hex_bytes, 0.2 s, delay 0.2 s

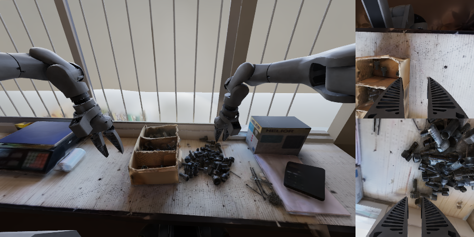R 232 486 660, 0 96 30, -98 5 -17, 34. L -281 411 477, 24 97 1, -97 24 -2, 62. Base. Camera 565, -1 47 88, 100 2 0

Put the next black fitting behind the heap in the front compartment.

8507C092E80D800816B7980080080080080080079C800800800
